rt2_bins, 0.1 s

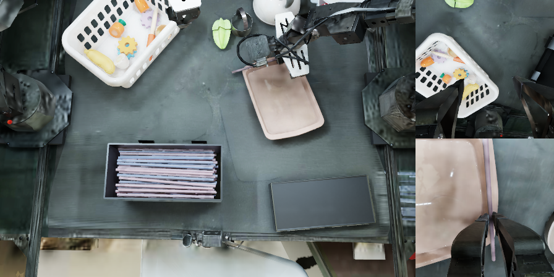R 134 -166 21, 12 18 -98, 95 25 16, 3. L 116 65 280, 1 0 -100, -96 -27 -1, 62. Camera -250 -8 838, 21 3 -98, 1 -100 -3

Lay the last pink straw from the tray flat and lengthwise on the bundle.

0 128 128 135 128 128 129 255 128 128 128 128 128 128 2
